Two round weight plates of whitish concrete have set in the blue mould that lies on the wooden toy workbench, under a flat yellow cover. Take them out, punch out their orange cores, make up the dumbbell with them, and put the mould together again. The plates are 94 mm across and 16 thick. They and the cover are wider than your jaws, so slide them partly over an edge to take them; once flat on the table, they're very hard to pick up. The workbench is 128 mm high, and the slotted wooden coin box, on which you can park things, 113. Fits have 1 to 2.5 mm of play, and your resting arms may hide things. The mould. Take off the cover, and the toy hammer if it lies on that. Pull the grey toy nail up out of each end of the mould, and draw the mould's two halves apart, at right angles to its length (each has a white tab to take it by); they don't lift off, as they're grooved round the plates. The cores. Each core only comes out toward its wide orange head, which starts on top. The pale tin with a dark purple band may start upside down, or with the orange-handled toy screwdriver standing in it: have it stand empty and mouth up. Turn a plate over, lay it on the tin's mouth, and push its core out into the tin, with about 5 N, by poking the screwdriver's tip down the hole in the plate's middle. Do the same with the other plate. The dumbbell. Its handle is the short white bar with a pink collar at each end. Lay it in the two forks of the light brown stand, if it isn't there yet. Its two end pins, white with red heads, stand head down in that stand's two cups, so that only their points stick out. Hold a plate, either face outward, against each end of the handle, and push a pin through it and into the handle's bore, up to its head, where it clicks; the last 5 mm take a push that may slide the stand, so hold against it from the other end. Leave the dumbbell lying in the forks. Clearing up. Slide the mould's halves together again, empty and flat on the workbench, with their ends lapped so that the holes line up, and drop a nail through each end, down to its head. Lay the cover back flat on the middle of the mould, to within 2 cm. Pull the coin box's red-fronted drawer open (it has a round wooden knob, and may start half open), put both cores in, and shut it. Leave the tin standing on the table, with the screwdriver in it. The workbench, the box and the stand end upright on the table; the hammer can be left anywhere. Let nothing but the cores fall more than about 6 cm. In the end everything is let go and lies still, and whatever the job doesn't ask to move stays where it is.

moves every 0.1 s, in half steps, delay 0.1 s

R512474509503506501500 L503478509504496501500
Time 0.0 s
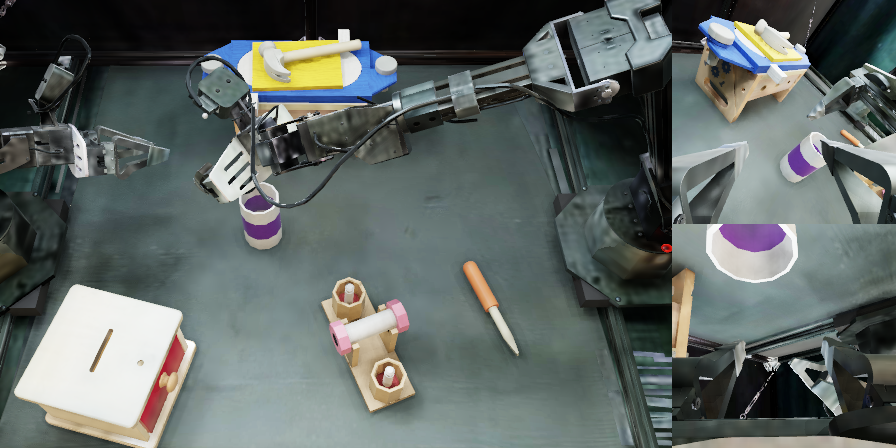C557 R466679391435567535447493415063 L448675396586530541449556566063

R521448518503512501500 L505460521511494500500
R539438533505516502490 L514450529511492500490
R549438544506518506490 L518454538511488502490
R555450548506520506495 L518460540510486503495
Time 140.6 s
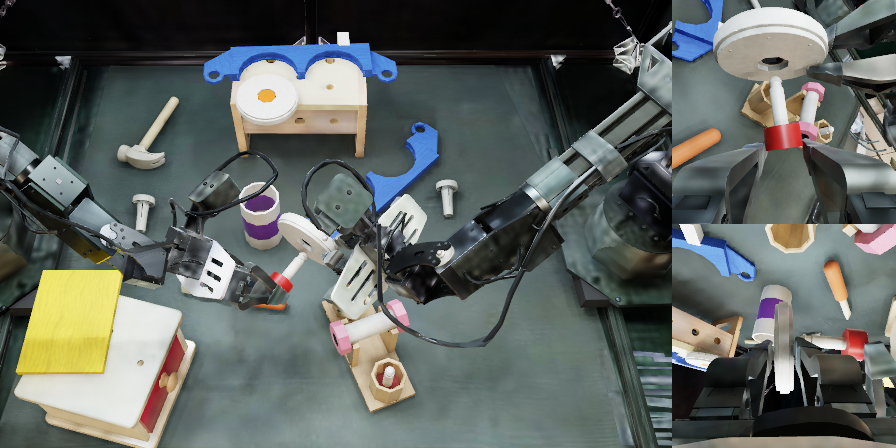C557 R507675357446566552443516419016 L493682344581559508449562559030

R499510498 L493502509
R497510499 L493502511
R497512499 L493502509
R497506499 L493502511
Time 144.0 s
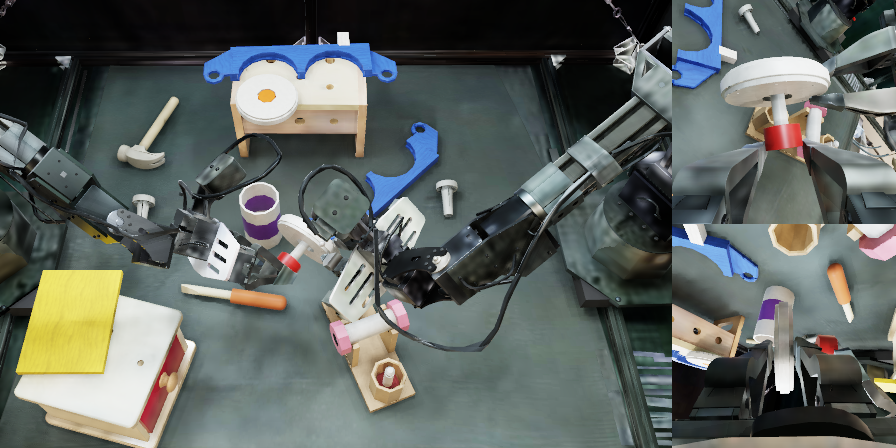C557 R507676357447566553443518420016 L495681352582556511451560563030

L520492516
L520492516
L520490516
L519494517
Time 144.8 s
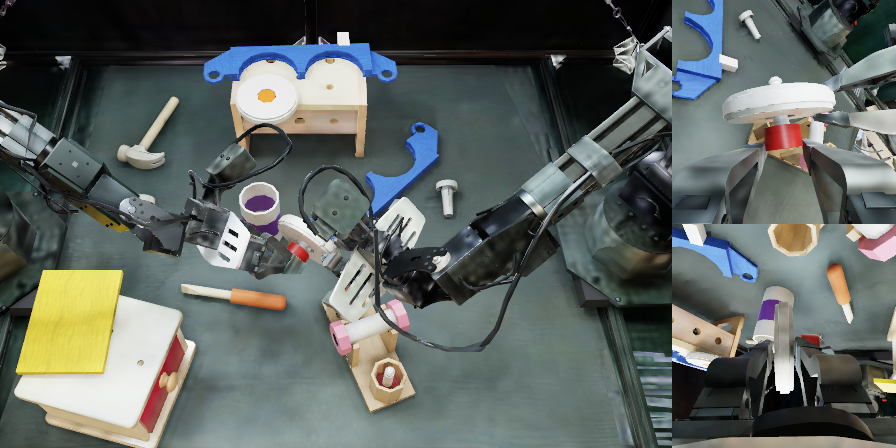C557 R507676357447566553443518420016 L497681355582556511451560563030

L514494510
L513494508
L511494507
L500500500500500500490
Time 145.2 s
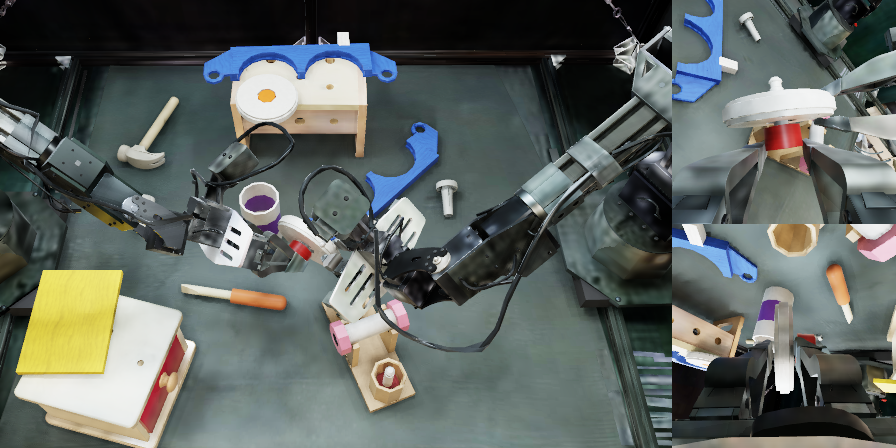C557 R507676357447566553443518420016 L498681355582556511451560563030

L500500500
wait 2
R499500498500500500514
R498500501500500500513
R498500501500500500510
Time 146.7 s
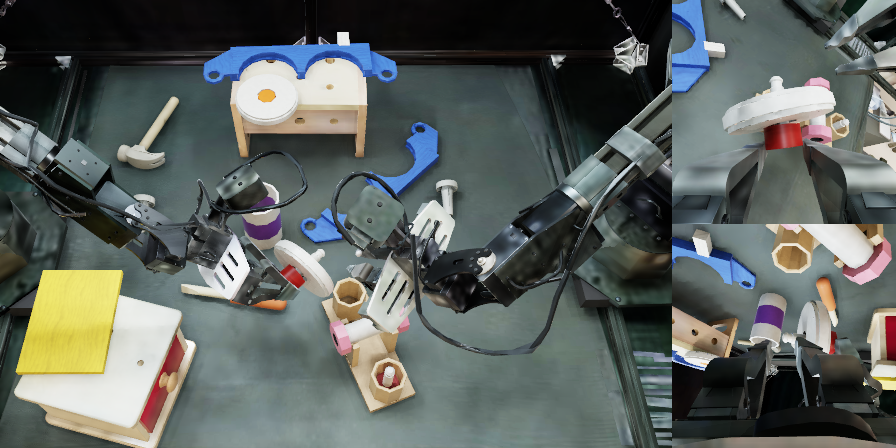C557 R517673351442568544452515413016 L495684345575566505456544579029

R561538498490478501500 L490514455508516516490
R561542500490476501500 L492512452507516514490
R563546499490474501500 L490514446507516514490
R564552501490474501500 L492514446510518516490
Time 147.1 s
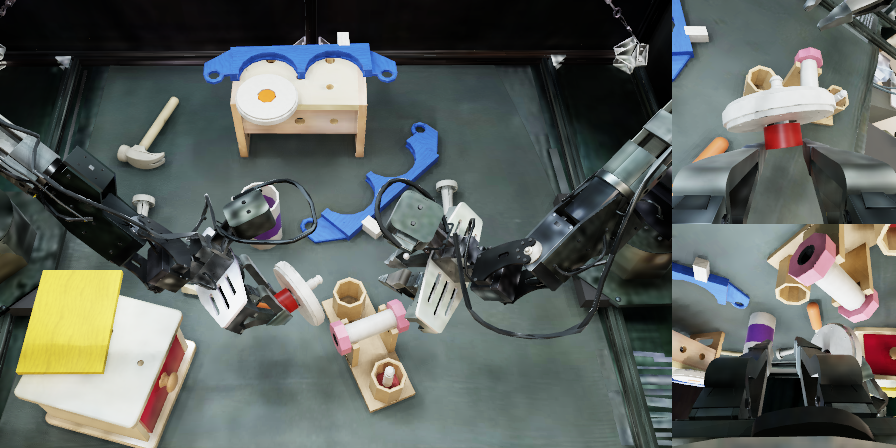C557 R527680351436570531464508407016 L493687339569572503461533586029

R559552500490474501500 L492514448510518516490
R551554499491476499500 L495516451507518514490
R542552498493478498500 L498518458507516513490
R534548499494482500500 L501514461506514511490
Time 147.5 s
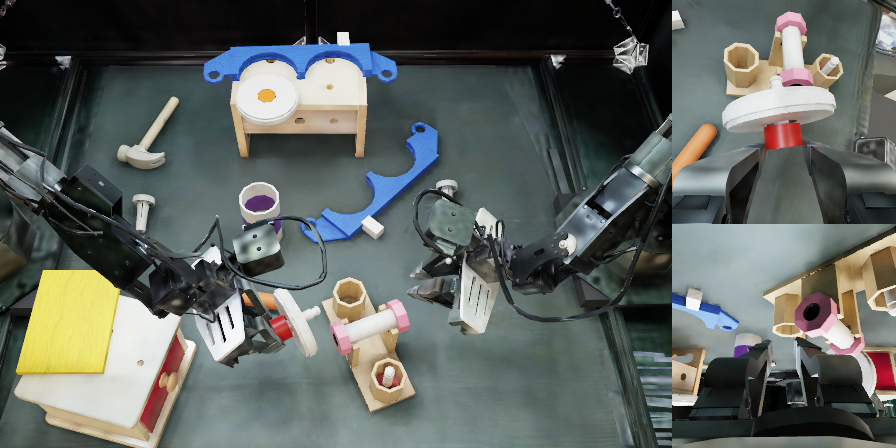C557 R535688350431571517477502403016 L492691332562579502469523592029

R530544500496484499500 L501512468505510509490
R522532501499488498500 L501506474502508506490
R508524499501492497500 L507508483501506504490
R497520499 L512510487501506502490
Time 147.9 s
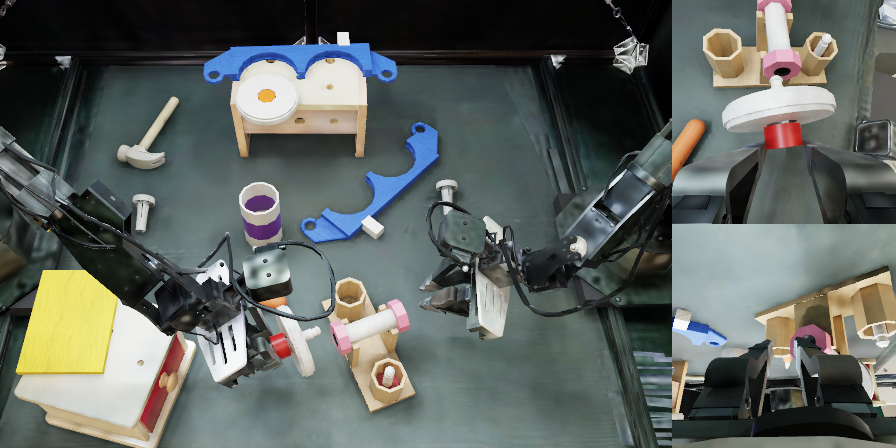C557 R538693349430570509485498401016 L492693328557582502473517595029

R494520500 L514510491
R490518501501500497500 L514508493499504503490
R487516498 L517506494
R486514496499500498500 L518508496498502501490
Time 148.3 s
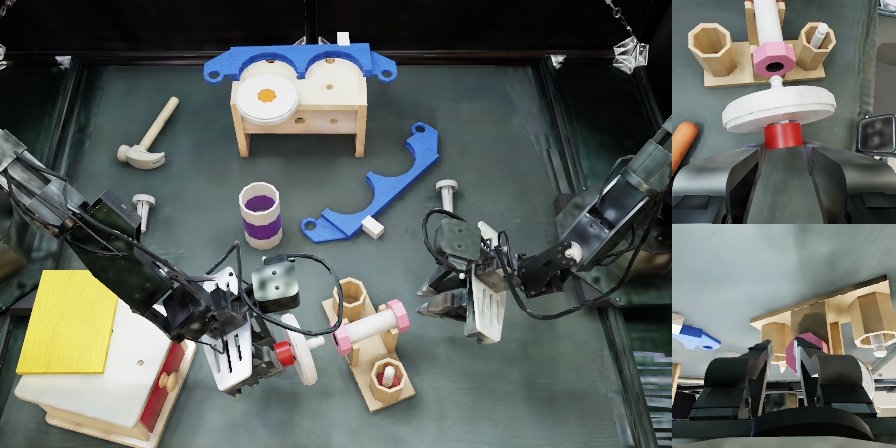C557 R537696348430571508487499401016 L493696327555583501476515596029

R488512496 L516506498500502500490
R491508499 L512502498
R494506500 L508496497
R496504501 L508492497
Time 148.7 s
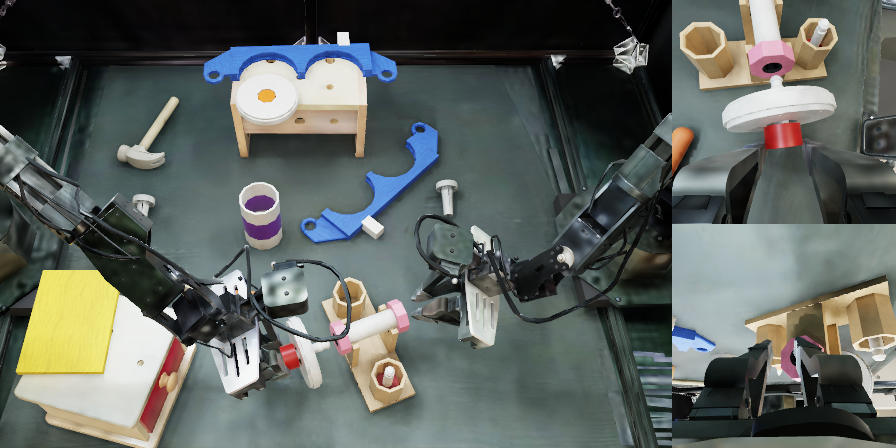C557 R535697347430571508488499401016 L494698327554584501477514596029

R497502503 L506492498
R497502503 L506494498
R497502503 L508494497
R499502503 L506492498
L504496499
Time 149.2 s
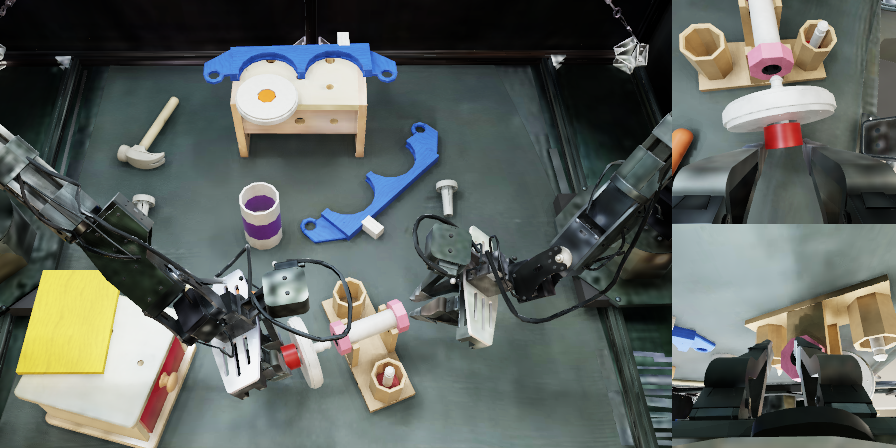C557 R535697347431572508487499401016 L495697327555584501477514596029

hold
hold
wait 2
L503498501499498503490
L505498502497498503490
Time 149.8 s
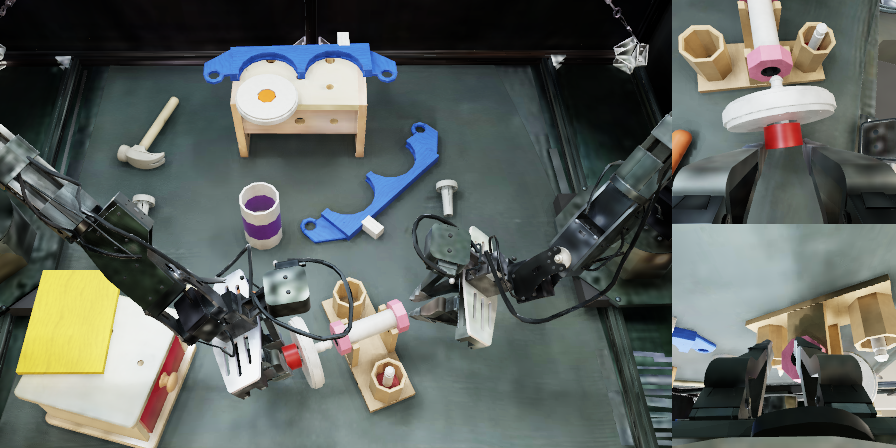C557 R535697347431572509487499401016 L495697327555584500476515596029

L505500502
L503502503
hold
L498504501
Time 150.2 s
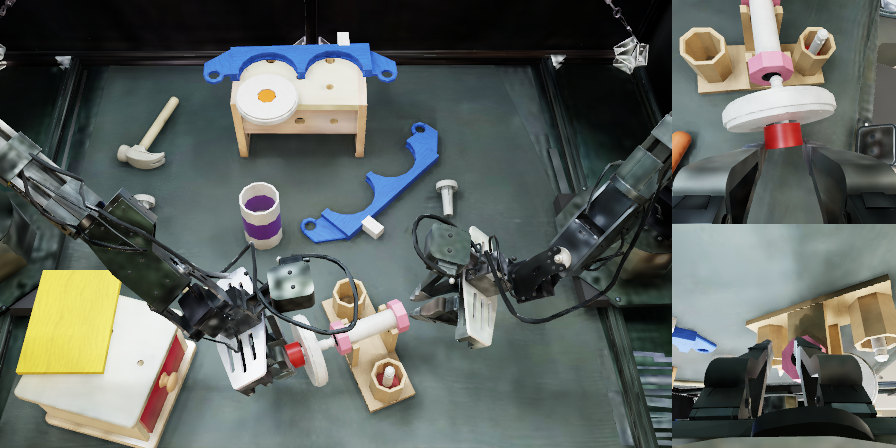C557 R535697348431572509487499401016 L496696327554584500475517595029

L498504501
L498504501
L498506501
hold
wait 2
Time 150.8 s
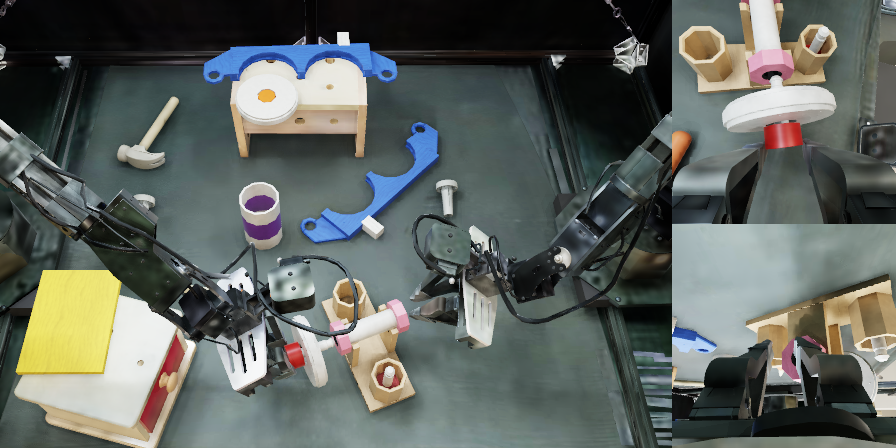C557 R535697348431572509487499401016 L496697328554584500475516596029

hold
L504500501499500503490
R497500499 L506500500499502503490
L508500506
R497502499 L508500510
R497502499 L508502510
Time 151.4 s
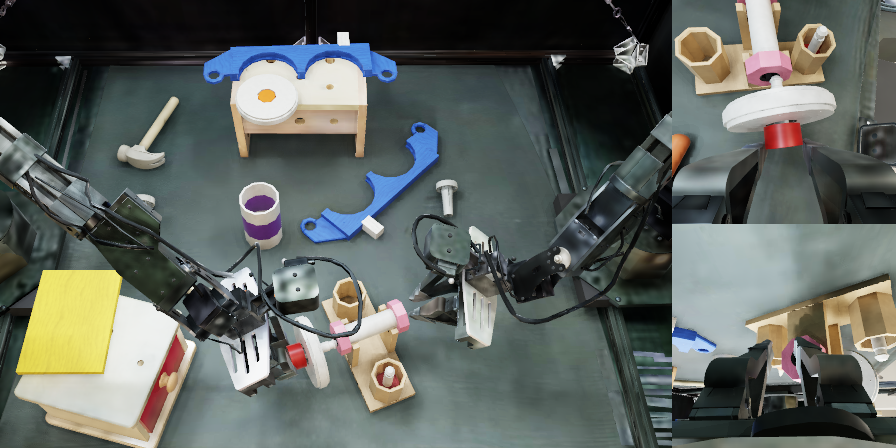C557 R535697347431572509487499401016 L497697328553585499476516596029

R496502499 L509502507
R497500497 L513500506
R497500497 L515498505
L519498506
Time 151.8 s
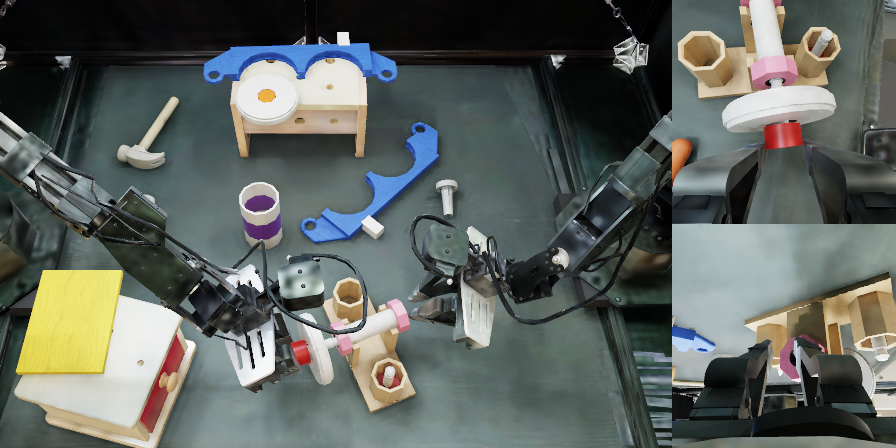C557 R534697347431571509487499401016 L498697329552585499476516596029

L519498506
L517498507
L517498507
L512498504
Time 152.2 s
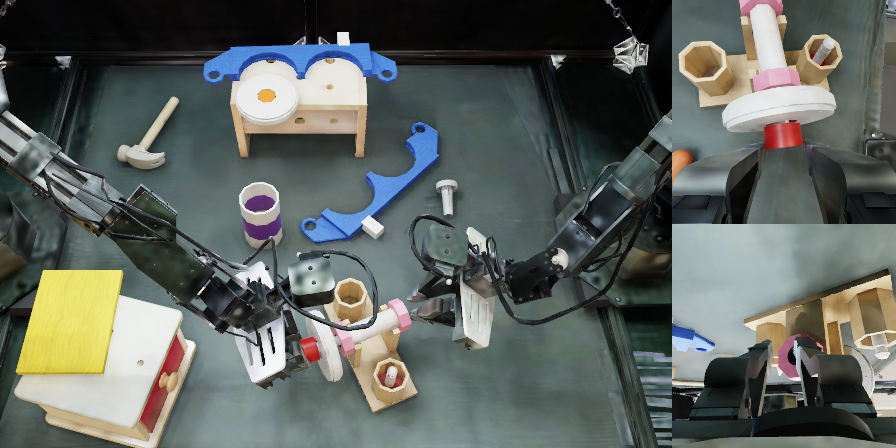C557 R534697347431571509487499401016 L501697330553585499476516596029

L508498504
L504498501
hold
hold
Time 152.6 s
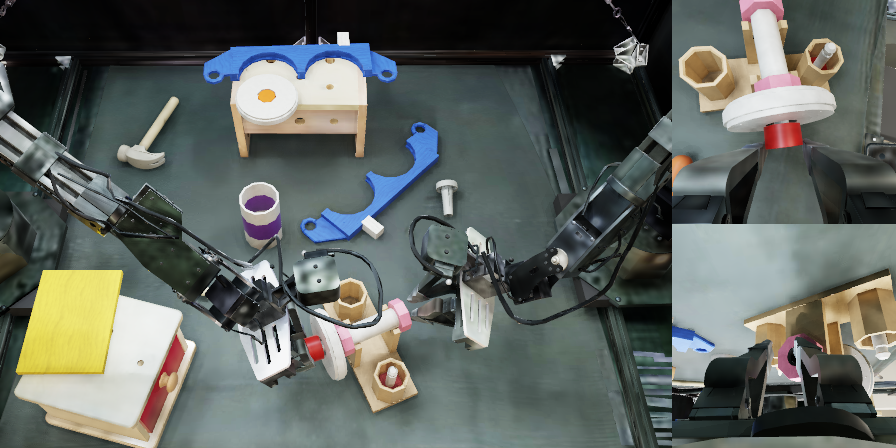C557 R534697347431572508487499401016 L502697330553585499476516596029

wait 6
R499498496498498501500 L506498504
R496496495 L510496511
R494494496499498503500 L514494514499498498490
R494494496 L516494516
R492490494 L517492519501496497490
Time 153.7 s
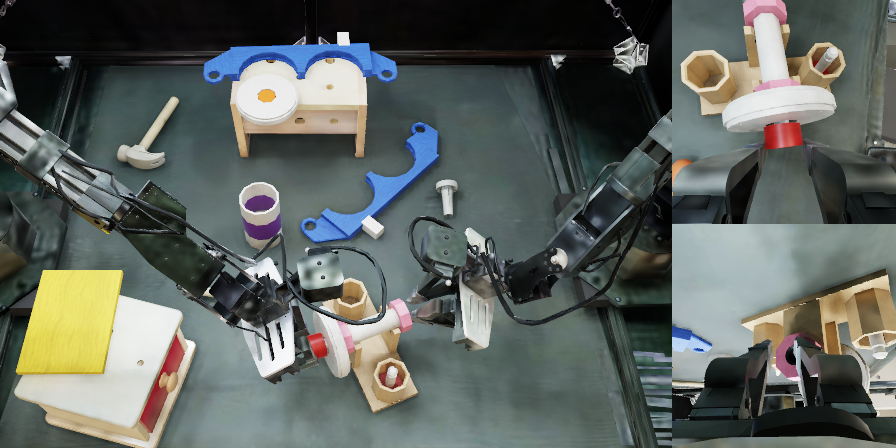C557 R534697347430572508488499401016 L503697331552585499476516596029

R492490494499498504500 L518490521
R491488493 L522490526501496496490
R490488489498498505500 L525488529501494496490
R489488493 L525488529501494496490
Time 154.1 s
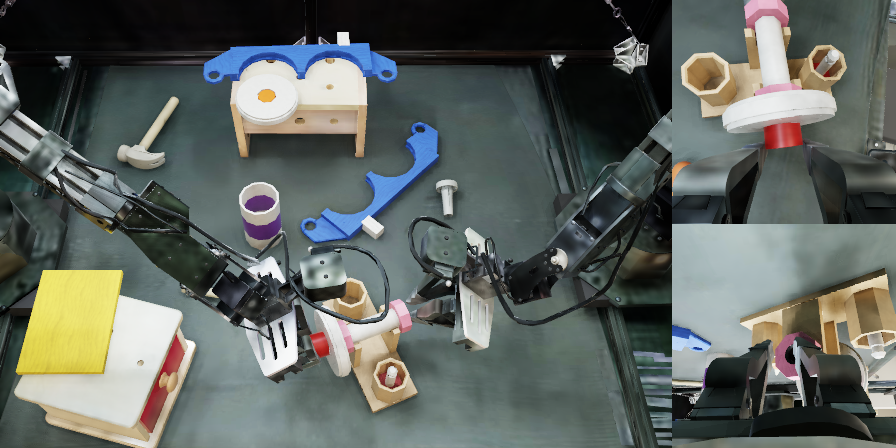C557 R534697346430571507488499401015 L504697331552585499476516596029

R489488493 L523488528501496496490
R488488491 L523488530500496494490
R489488493 L523488528500496494490
R492490494 L521490524501496496490
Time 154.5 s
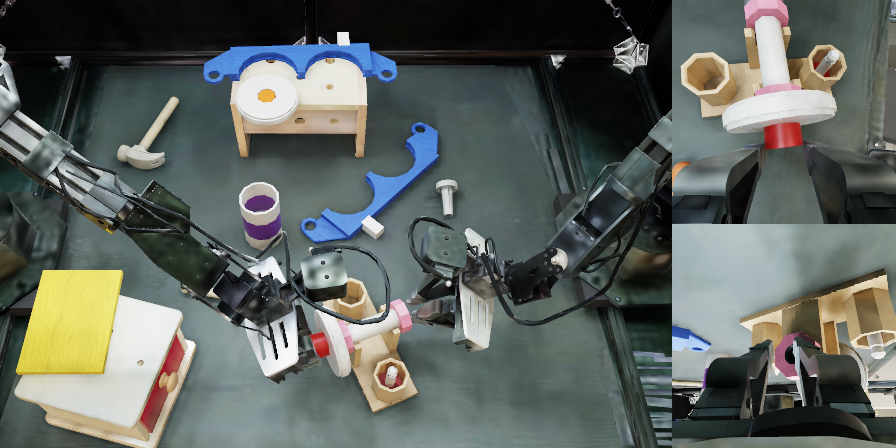C557 R534697346430571507488499401015 L504697331552586499476516596029

R496494499499500503500 L517492517
R498494501 L514492514
R501496502 L512494511501498497490
R501498504 L510496509
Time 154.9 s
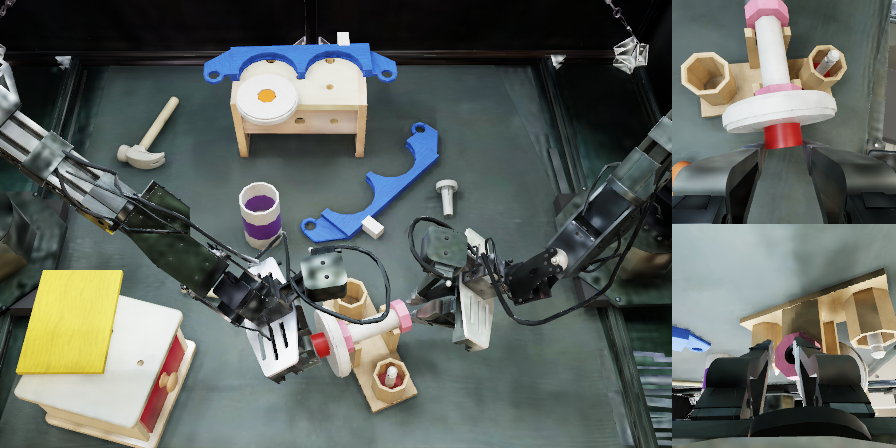C557 R534697346430571507488498401015 L504697331552585499475516596029

R504500505500502500500 L508496506499500498490
R507502508 L504500501
R507502508 L504498499
R505500507
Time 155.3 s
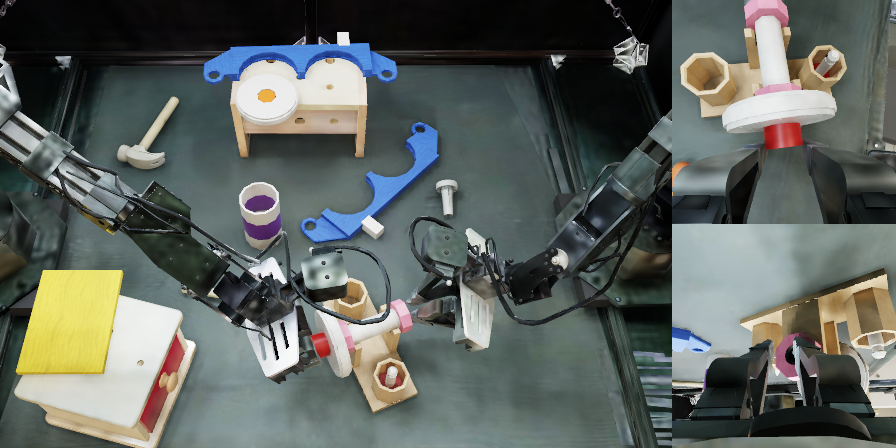C557 R534697346430571507488498401015 L504697331552585499475516596029

R505500507
R505500507
R505500507 L504498501
R505500507
R505502507
R504502505
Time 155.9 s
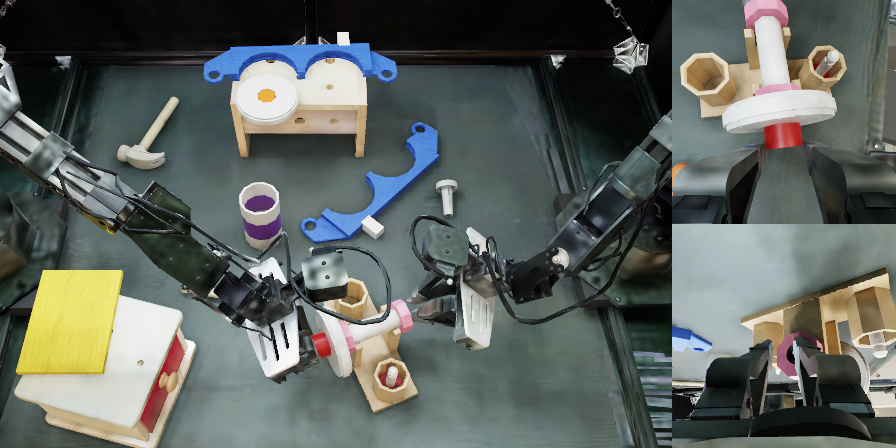C557 R534697347430571507488498401015 L504697331552585499476516596029

R503500503
hold
hold
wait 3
L500500500500502500514
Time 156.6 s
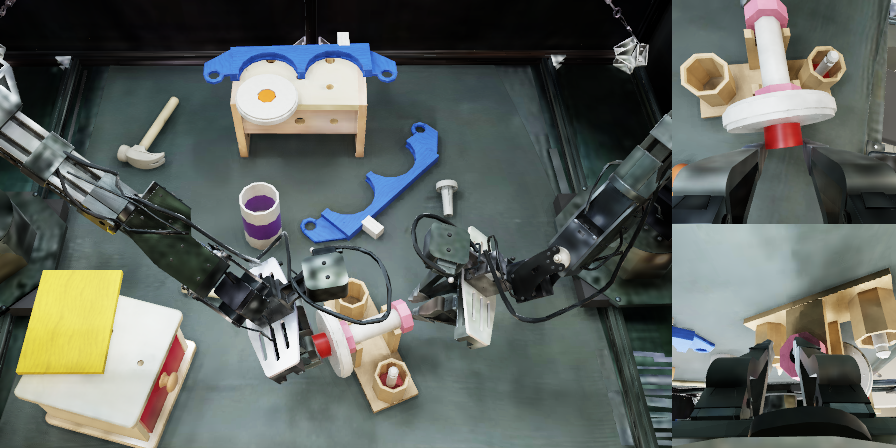C557 R534697347430571508487498401015 L504697331552585499476516596029

L500500500500502500513
L498502501501500502509
L491506499
L491506499
